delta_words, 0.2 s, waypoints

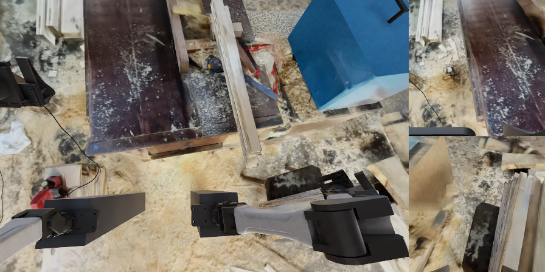R 587 695 3, 67 67 34, 46 -1 -89, 73. L -381 439 232, -3 66 75, 100 2 2, 74. Camera 655, 11 95 29, 99 -11 0

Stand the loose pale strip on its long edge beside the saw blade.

R right 23 down 36 near 21 cw 6 tipleft 1 L right 0
